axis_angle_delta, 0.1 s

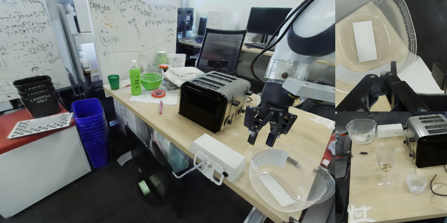R 355 89 158, -13 31 -94, 56 80 19, 55. Camera 263 514 468, 65 -54 -54, -63 -78 3

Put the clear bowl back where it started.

position: -5.2 3.8 -0.6; rotation: -0.67 -0.10 0.74 26.6; gripper: 5.5
